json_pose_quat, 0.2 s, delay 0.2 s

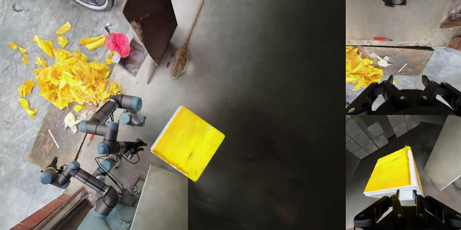R -333 -151 895, -64 -15 -76, 24 90 -38, 44. L 375 314 612, 46 2 -89, -2 100 1, 88. Camera -464 -387 2109, 1 -4 -100, -94 -35 0
{"right": {"position": [-0.333, -0.151, 0.895], "rotation": [0.318, -0.179, -0.920, 0.143], "gripper": 0.044}, "left": {"position": [0.375, 0.314, 0.612], "rotation": [0.235, -0.010, 0.972, 0.009], "gripper": 0.088}}

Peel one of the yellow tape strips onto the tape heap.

{"right": {"position": [-0.356, -0.146, 0.882], "rotation": [0.319, -0.179, -0.920, 0.143]}}
